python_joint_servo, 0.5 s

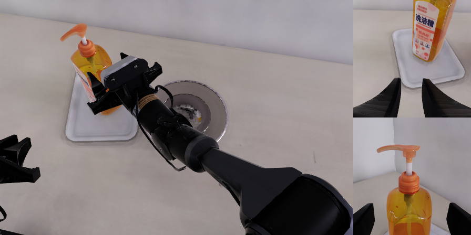R joints 59 116 -75 1 -31 0, 381 164 244, 64 76 -11, 77 -64 -1, 78. L joints 10 21 -13 -14 27 17, 193 293 207, 86 -2 -50, -2 -100 1, 24. Camera 18 -56 730, 49 10 -87, 20 -98 0
right.servo_j([1.038, 2.033, -1.311, 0.023, -0.550, -0.006])
right.gripper.move(0.078)
left.servo_j([0.170, 0.371, -0.223, -0.251, 0.466, 0.293])
left.gripper.move(0.024)

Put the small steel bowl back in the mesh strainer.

right.servo_j([1.037, 2.022, -1.300, 0.011, -0.561, 0.002])
left.gripper.move(0.025)
